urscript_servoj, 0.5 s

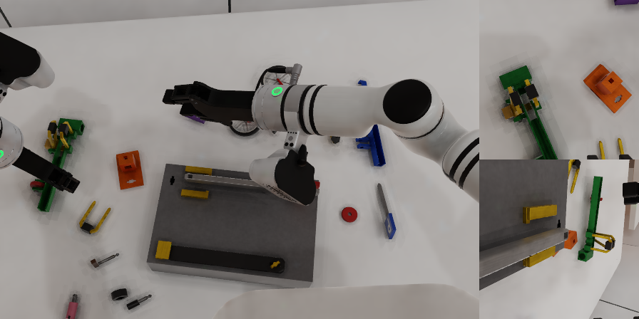R joints 45 115 -109 -46 98 33 182, 476 76 124, 42 77 -49, 4 52 85, 32. L joints -95 -78 57 -68 139 36 -101, 392 246 89, 10 -19 -98, -59 -80 10, 23. Camera 87 33 753, 42 -4 -91, -10 -100 0
servoj([0.7879, 2.0070, -1.8981, -0.8021, 1.7137, 0.5831, 3.1704]) # right
rq_move(123) # right
servoj([-1.6546, -1.3636, 0.9999, -1.1828, 2.4201, 0.6312, -1.7696]) # left
rq_move(162) # left

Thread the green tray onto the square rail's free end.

servoj([0.7982, 2.0318, -1.8905, -0.7830, 1.7198, 0.5680, 3.1669]) # right
rq_move(121) # right
servoj([-1.6765, -1.3908, 1.0493, -1.2002, 2.3370, 0.5378, -1.9469]) # left
